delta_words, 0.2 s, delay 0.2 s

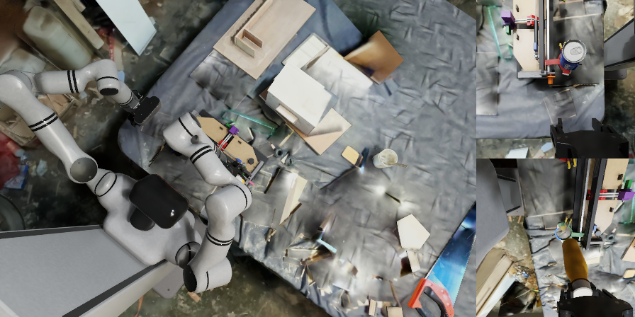R -1 1020 106, 40 86 -31, 61 0 79, 36. L -343 1114 351, 1 100 0, -62 0 -78, 63. Camera 1321, 0 98 17, 100 0 0

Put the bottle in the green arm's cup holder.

R left 16 down 20 near 2 cw 1 close 36 L right 0 tipaway 0 open 1
